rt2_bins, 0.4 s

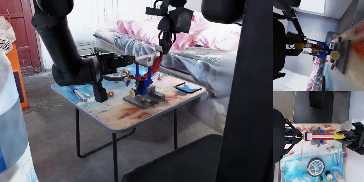R 338 -108 198, 1 24 -97, 100 -6 -1, 7. L 349 71 195, -7 -100 -2, 97 -6 -23, 24. Camera -349 657 461, 69 -61 -40, -66 -75 0

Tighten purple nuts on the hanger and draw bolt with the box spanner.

0 128 128 128 128 128 128 207 128 128 128 128 128 128 255
